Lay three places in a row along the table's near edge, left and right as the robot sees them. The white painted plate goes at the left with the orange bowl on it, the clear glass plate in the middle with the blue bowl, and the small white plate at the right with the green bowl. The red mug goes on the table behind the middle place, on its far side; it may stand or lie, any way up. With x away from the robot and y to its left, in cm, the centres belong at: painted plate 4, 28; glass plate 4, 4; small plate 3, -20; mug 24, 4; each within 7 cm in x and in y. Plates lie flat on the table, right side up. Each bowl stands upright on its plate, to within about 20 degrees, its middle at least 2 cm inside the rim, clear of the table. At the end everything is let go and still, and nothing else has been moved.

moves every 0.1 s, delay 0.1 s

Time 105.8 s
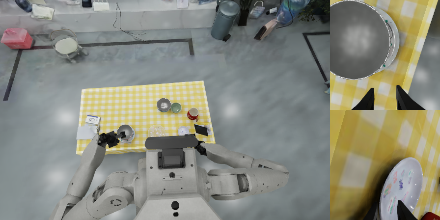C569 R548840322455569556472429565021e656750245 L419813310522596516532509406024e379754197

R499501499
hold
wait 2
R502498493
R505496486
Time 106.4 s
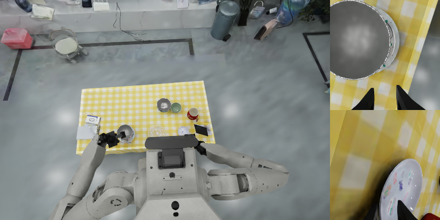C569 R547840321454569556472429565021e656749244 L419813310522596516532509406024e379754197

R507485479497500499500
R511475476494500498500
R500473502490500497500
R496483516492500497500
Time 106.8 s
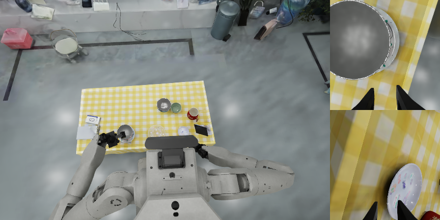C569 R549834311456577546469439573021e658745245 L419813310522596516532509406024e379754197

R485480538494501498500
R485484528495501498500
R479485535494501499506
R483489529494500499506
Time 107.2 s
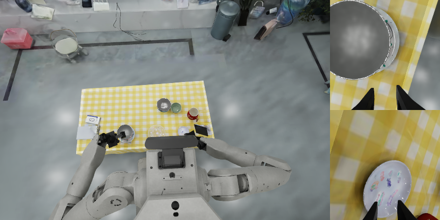C569 R544829323460583539467447578024e655749252 L419813310522596516532509406024e379754197

R479490538494500499500
R483491531494500499500
R480489539494501499500
R483490532495500499500
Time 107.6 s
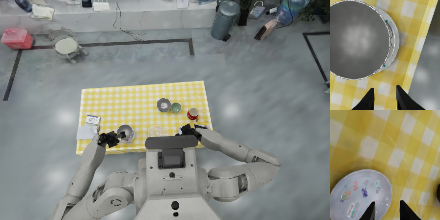C569 R538828332462587531465456583026e649756260 L419813310522596516532509406024e379754197

R479489539494500498500
R483491531494500498500
R479489540493501498506
R481490532494501499506
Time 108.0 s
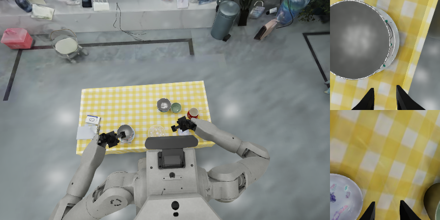C569 R531825345467592520463468587029e638763274 L419813310522596516532509406024e379754197

R477488539493501499500
R482491529494500499500
R481491537493500498500
R475488543490500498500
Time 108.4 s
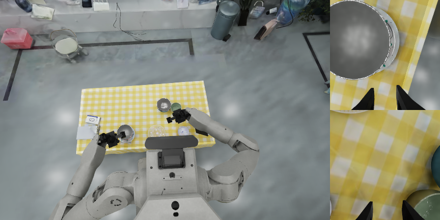C569 R525823356470595510463479590031e626766288 L419813310522596516532509406024e379754197

R474487545491500498500
R474485540494499499500
R482488526496499499505
R488494517497500499505
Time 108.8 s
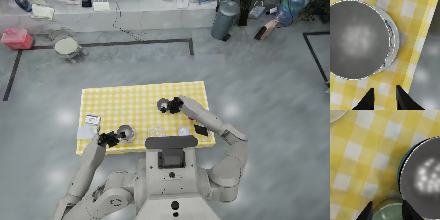C569 R515819370472596500462489592032e615767300 L419813310522596516532509406024e379754197

R496497508
hold
hold
hold
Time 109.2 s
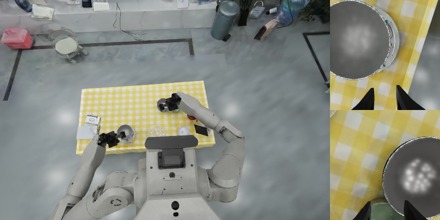C569 R513818373474596498462491592035e611766304 L419813310522596516532509406024e379754197

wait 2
R499505499
R497511498
R495520496
R493528495
R491530494
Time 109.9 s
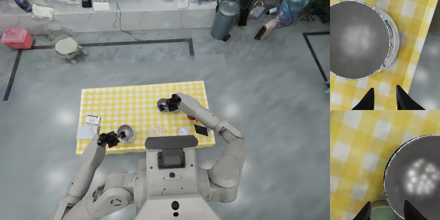C569 R513824373474597499463491592035e610767303 L419813310522596516532509406024e379754197

R490526496
R493517499
R495512501
R498506502501500501465
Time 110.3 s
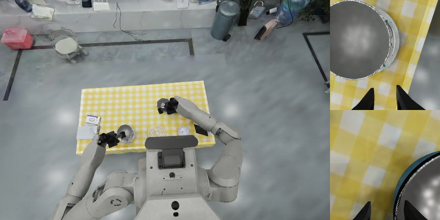C569 R511833370474597497462493592035e607770302 L419813310522596516532509406024e379754197

R499502502501500500465
R500500500500500500480
hold
hold
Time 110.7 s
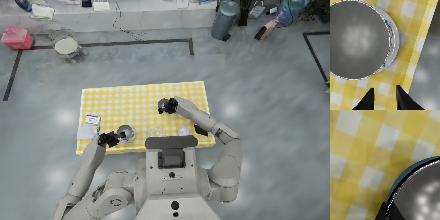C569 R510833371474596498461492592004e606771302 L419813310522596516532509406024e379754197

hold
R497496499
R493492498
R488486497
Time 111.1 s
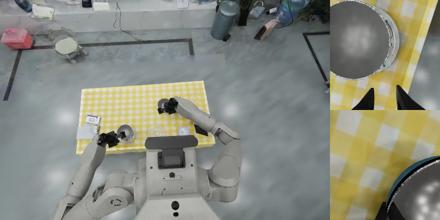C569 R510833370474597497462493592004e606771302 L419813310522596516532509406024e379754197

R483480496
R484481496
R488484499
R495491502
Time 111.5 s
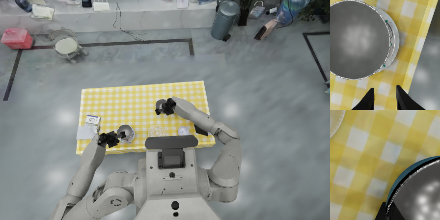C569 R505828367474596496461493592004e605771303 L419813310522596516532509406024e379754197

R498496503
R499497502
R499497502
R499497502
R498497502
R498498502
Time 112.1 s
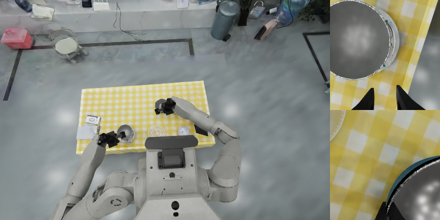C569 R505827368474597497462493592004e605770303 L419813310522596516532509406024e379754197

R499498501
hold
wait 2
R499499494
R497499487
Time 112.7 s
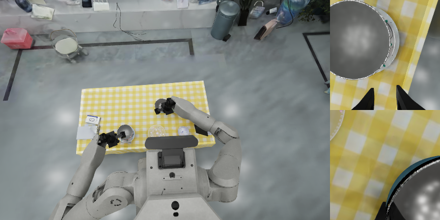C569 R504827368474596497462492592004e605770303 L419813310522596516532509406024e379754197

R494500471500498500497
R493501458500496500497
R491503442499495500497
R491505433498495499497
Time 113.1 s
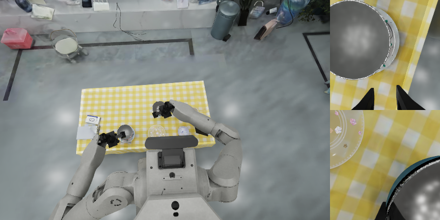C569 R500824354473596498458490590004e607772300 L419813310522596516532509406024e379754197

R489502431499495500497
R488500432499495500497
R489501439499496500497
R491501447499496500497
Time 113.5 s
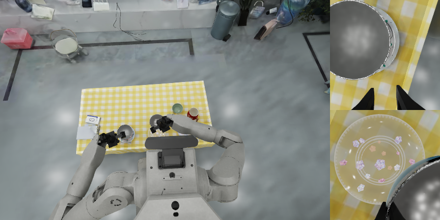C569 R496824330474596495452492587004e611774293 L419813310522596516532509406024e379754197

R494508461e500512478
R496515470500498500497e498514477
R498520483
R499522489
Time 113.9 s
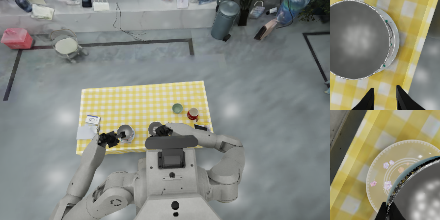C569 R495828316474596495449491586004e612778286 L419813310522596516532509406024e379754197

R500517496
R500512499
R499504499500500500522e496507490
R499501499500500500522e496507490
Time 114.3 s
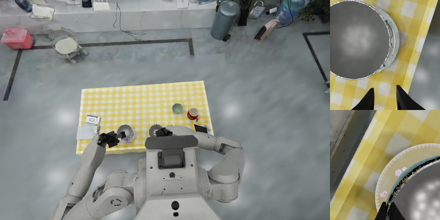C569 R495832315475597494449492586006e612779283 L419813310522596516532509406024e379754197

R499502495499500501517
R500504492
R500504494
R500503496
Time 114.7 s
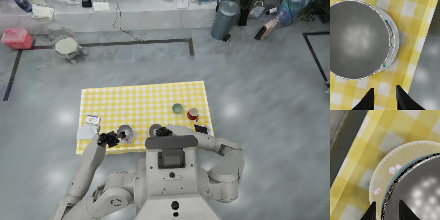C569 R495832316474596495450491586025e611781281 L419813310522596516532509406024e379754197

R501503497
R501502497
R500502498
hold
hold
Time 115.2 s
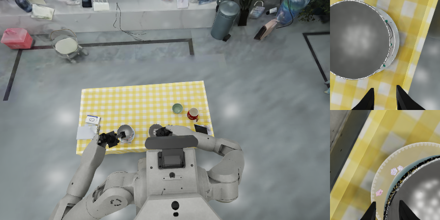C569 R495832316474596495449491586025e611781281 L419813310522596516532509406024e379754197

hold
R503492500
R505484500
R512470508
R520462516
R535475541503503499500e520485505
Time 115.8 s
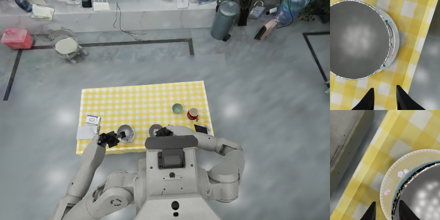C569 R496825313473596491448493585025e613779282 L419813310522596516532509406024e379754197

R544492557503505499500e521486501
R548505559502506499505
R549510553500505499505
R546506554501504499505
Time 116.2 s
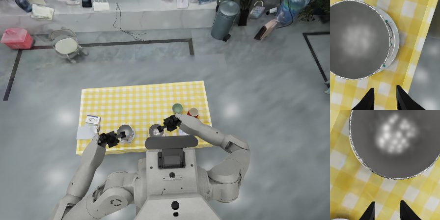C569 R511820335472596496453490588028e620774285 L419813310522596516532509406024e379754197

R545504557501505499500
R543501557502505500500
R540501553502504500500
R532502540501503500500
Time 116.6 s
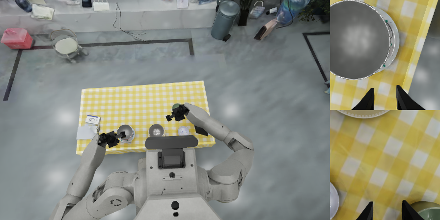C569 R529823359472596498458489590031e624769287 L419813310522596516532509406024e379754197

R526501534501503500500
R517500523
R512499517
R506498510
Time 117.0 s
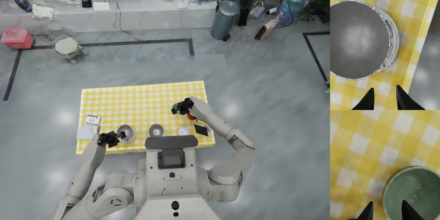C569 R536824368472596499460490591031e625767289 L419813310522596516532509406024e379754197

R502498505
R501497504
R501498503
R501498503
R501497503
R500498503
R500499502
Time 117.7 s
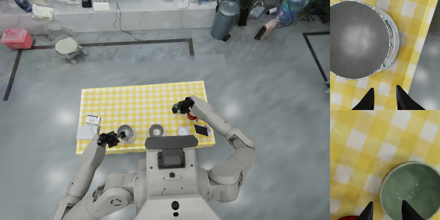C569 R536824369472596499460489591031e625767290 L419813310522596516532509406024e379754197

hold
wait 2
R504503499
R508507497
R508518496
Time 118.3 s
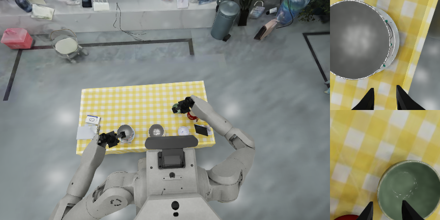C569 R537824370471596500460488591031e625767290 L419813310522596516532509406024e379754197

R506527496
R500530496
R495529494
R492520497
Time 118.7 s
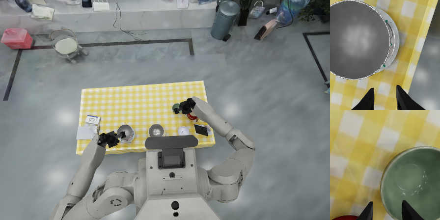C569 R541834371472596501461488592031e625768288 L419813310522596516532509406024e379754197

R492513498
R495506498500500500470
R498503498500500500470
R500503498500500500484
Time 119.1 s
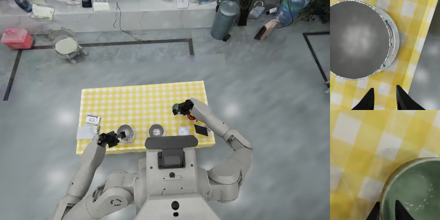C569 R538836371472596501461488591005e623770288 L419813310522596516532509406024e379754197

R500503498
R500503498
R500503498
R501497497
R501493495
R502487493
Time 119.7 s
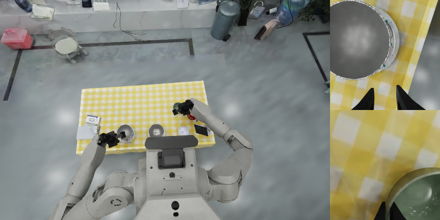C569 R537836370472596501461488591005e624770287 L419813310522596516532509406024e379754197

R502481493
R504483496
R504486499
R502492500
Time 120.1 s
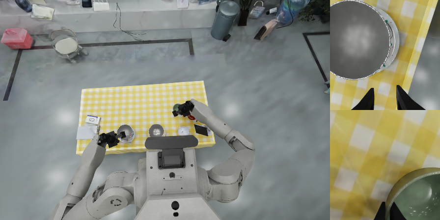C569 R538832366472596500460489591005e625769286 L419813310522596516532509406024e379754197

R500495500
R500497500
R500496501
R500497501
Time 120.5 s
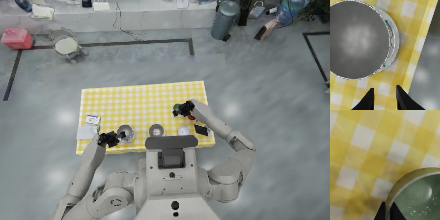C569 R538831366472596500460489591005e626768286 L419813310522596516532509406024e379754197

hold
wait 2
R501498495
R501496489
R503494475
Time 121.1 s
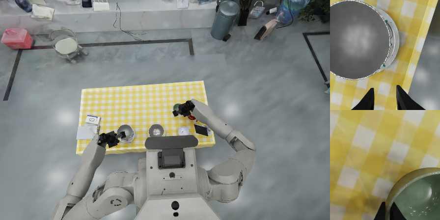C569 R538829365471596501460488591005e628767284 L419813310522596516532509406024e379754197

R505493464
R507495448
R508495441
R509499437
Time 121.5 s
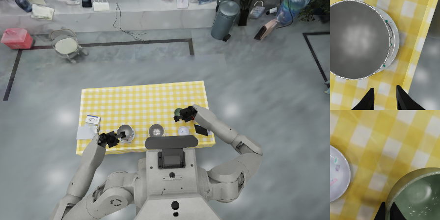C569 R540825348471596501461487591005e636764276 L419813310522596516532509406024e379754197

R509504438
R508509445
R508513451
R505519465
